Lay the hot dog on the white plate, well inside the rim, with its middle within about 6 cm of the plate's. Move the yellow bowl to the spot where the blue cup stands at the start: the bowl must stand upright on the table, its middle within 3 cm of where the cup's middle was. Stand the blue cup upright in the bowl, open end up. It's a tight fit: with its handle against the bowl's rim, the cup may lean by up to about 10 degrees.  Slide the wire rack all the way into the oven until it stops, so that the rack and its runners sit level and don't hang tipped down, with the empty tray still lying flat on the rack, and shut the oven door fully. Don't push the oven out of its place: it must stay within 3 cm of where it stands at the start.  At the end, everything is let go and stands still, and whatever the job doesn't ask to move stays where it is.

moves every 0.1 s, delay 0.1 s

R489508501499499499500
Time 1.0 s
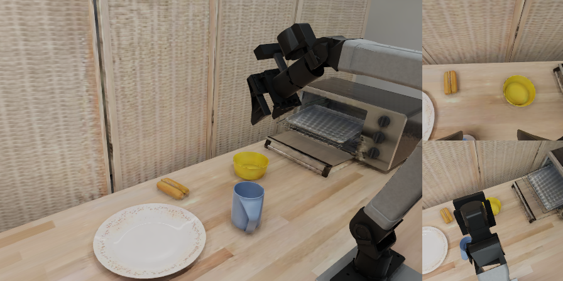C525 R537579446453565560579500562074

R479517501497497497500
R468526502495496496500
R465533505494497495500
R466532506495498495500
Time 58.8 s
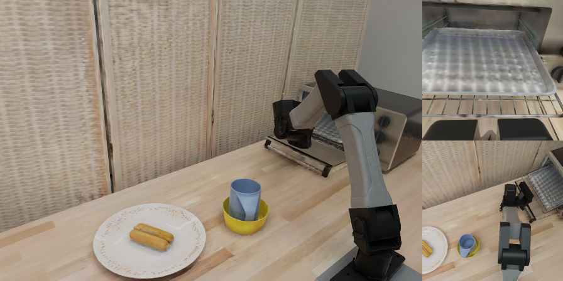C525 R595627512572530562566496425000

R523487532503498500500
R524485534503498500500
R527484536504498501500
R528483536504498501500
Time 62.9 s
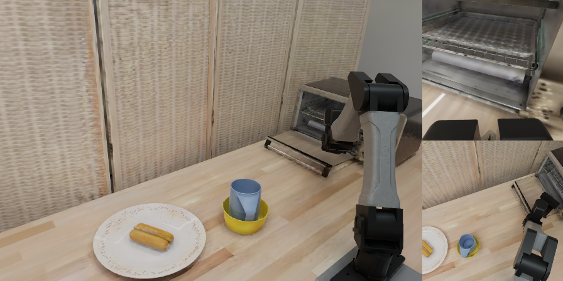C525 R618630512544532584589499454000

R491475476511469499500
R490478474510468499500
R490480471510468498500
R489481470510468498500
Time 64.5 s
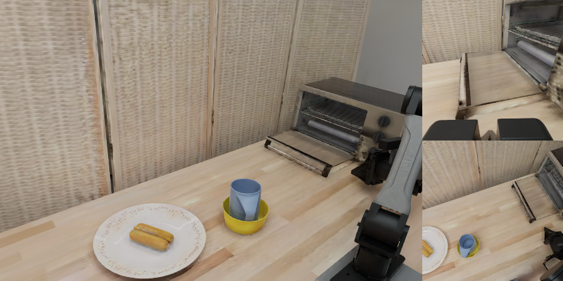C525 R620635482453514587588506547000

R492501507503495498500
R491503506502496499500
R490503507502496499500
R491503507502496499500
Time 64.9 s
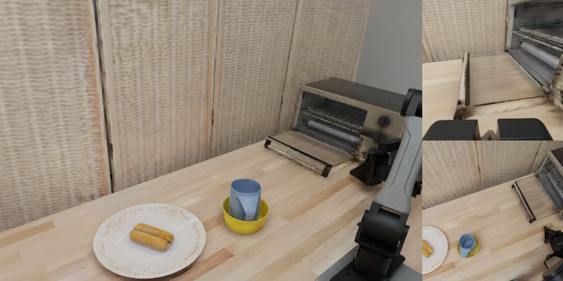C525 R620636483450512586587504550000

R491501505502497499500
R493498504
R493497503
R493497502
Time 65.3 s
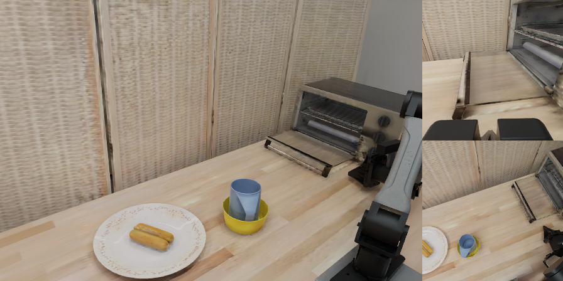C525 R619638484449511585586503551000

R493497502
R493498502
R494498501
R496498501
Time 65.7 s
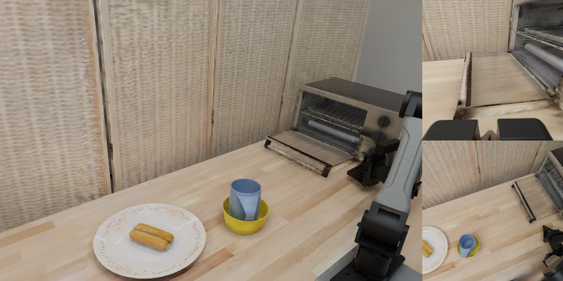C525 R618637484448511585585502552000

R499498500
hold
hold
R493503507
R487508514500500501500
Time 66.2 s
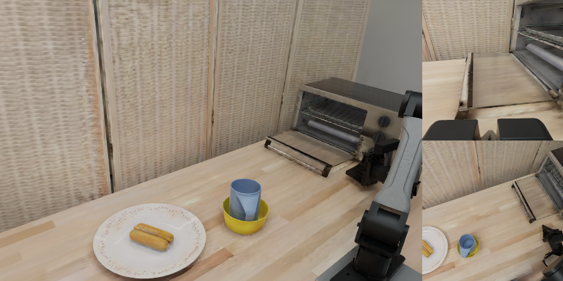C525 R618637485447511584585502553000

R483510519
R485511522
R491507522
R495502522500503499500
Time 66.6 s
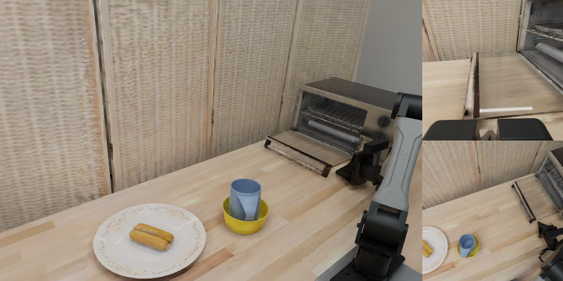C525 R610640489444511583583503556000

R500502516500503500500
R503504509499503500500
R503491506
R501477505
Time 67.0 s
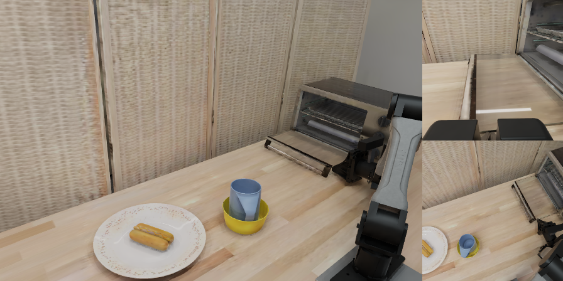C525 R609639493445510583584502555000

R501464505
R501451505
R503442507503502498500
R505440509504503498500
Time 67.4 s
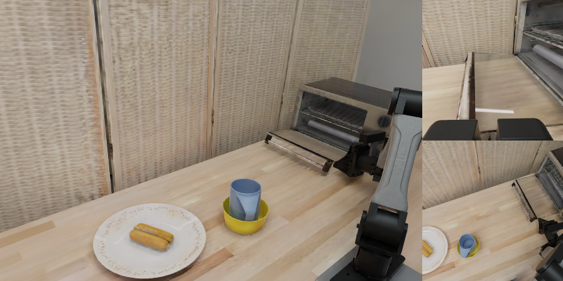C525 R610633493448514584585506552000

R508443512504508498500
R510445515503513498500
R514447520503518497500
R518447524503521496500
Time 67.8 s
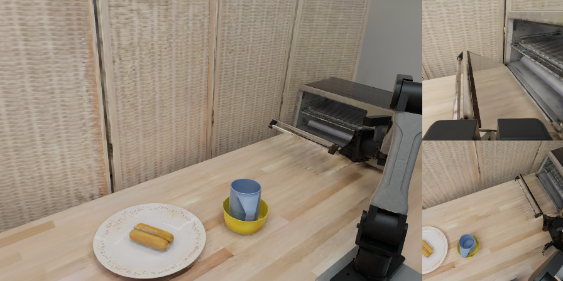C525 R613622494457516589590507543000

R523449529503523496500
R529449533504525496500
R534453537505527495500
R534460538504527495500
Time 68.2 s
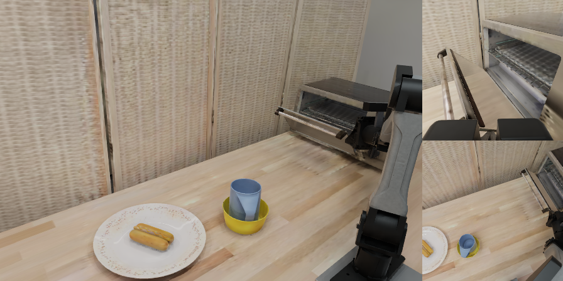C525 R619613500477520595597506523000

R524471528503520497500
R523483522501518498500
R521491519500517499500
R521494520500516499500
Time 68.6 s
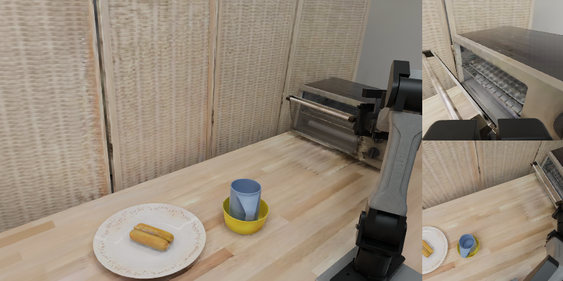C525 R626606508497518598600502503000

R518497517500514500500
R514501514499511500500
R511504511499509501500
R510505510498507501500
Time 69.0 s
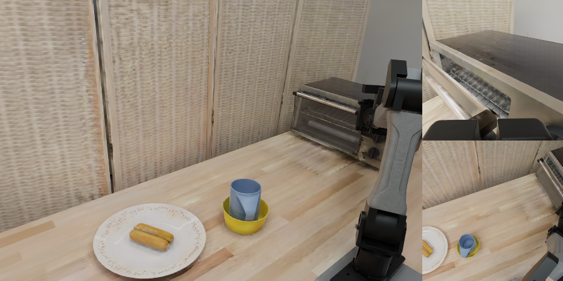C525 R631604512511517598599500489000

R509506509498507501500
R508507509498507501500
R508509508497507501500
R508510506497506502500
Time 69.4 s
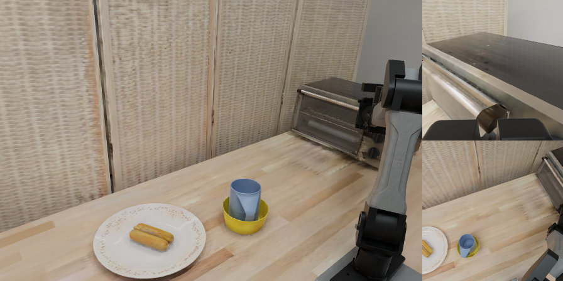C525 R633604515516517597599500484000

R508509504497504502500
R507509502497503502500
R505509501497503501500
R505510500497503501500
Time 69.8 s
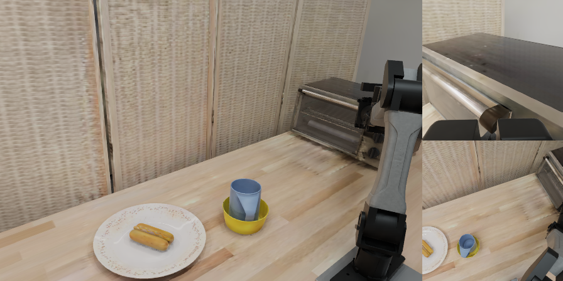C525 R634604516518516597598500482000

R505510500497502501500
R503509500497501501500
R502505500
R501502500
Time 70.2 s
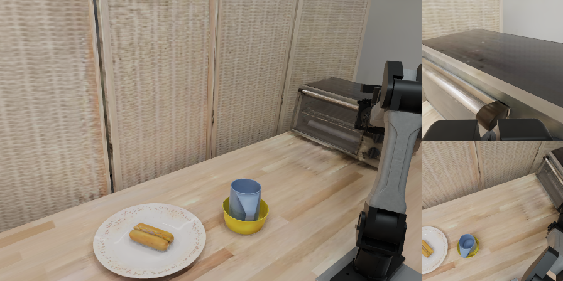C525 R634606516519519596598500481000

hold
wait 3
R493497489
R486495477
R480493467500500500540
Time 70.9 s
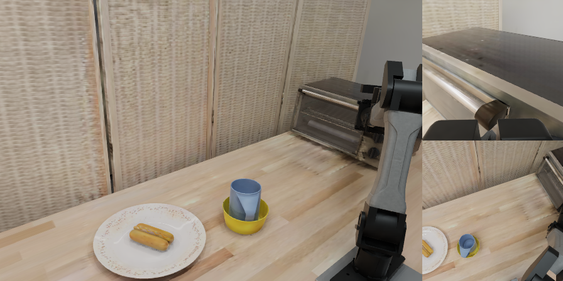C525 R634607515519520596598501480000

R479484467502500500540
R481476475504500499540
R485478480505500498520
R488485482503500499500
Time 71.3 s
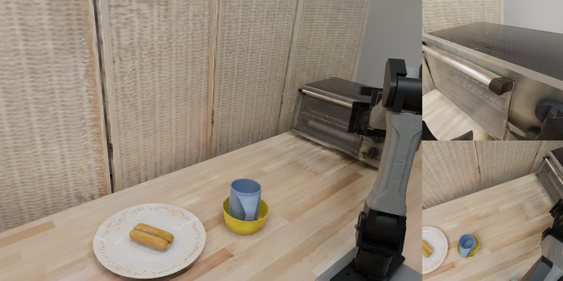C525 R629606506519522596598501480047

R491491486
R492491488503500499525
R492490488503500499525
R491490487503500499513
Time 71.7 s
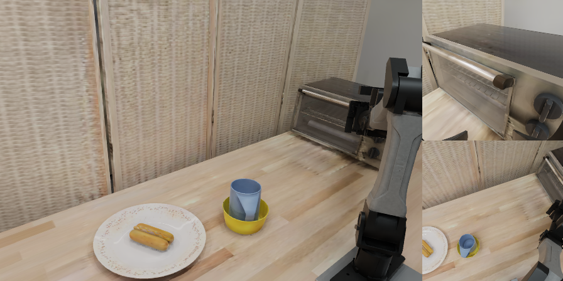C525 R627605502520522596598501480068

R491487489503500499500
R492486489504500499500
R492488489503500499500
R494491491503500499500
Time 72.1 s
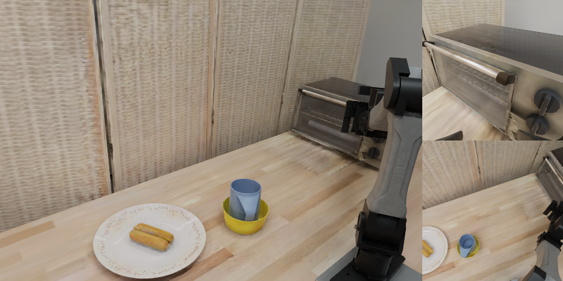C525 R625604500520522596598501480074

R495492493
R496492495
R496492495
R496491495503499499500
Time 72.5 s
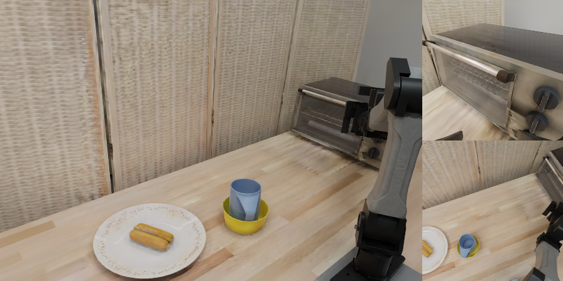C525 R625604499520522595598501479074

R496491496503499499500
R496491497503499499500
R498492500
R499495500
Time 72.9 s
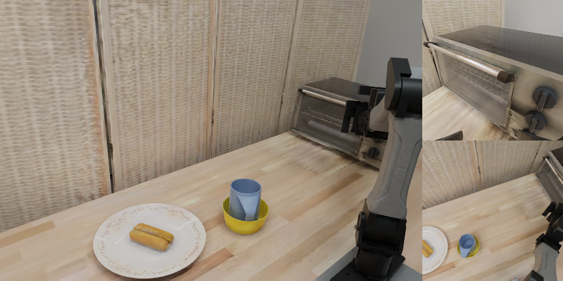C525 R624603498520521596598501479074

hold
hold
hold
hold
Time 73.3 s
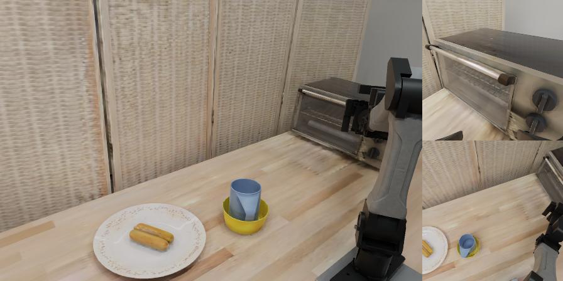C525 R624602498520519596598501480074

hold
hold
hold
hold
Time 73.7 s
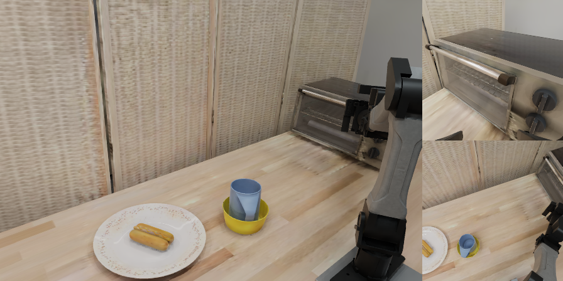C525 R624602498520519596598501480074

hold
hold
hold
hold
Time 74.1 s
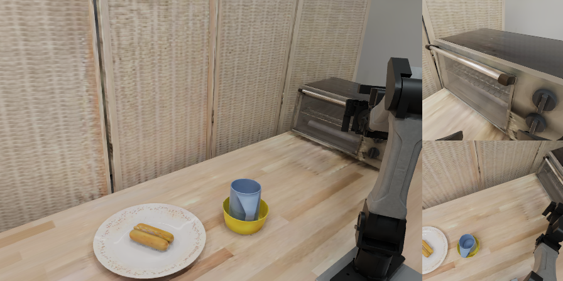C525 R624602498520519596598501480074

hold
hold
hold
hold
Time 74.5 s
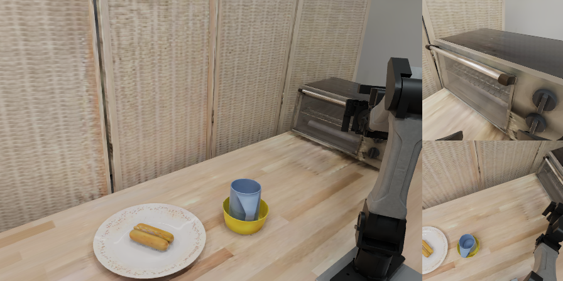C525 R624602498520519596598501480074

done
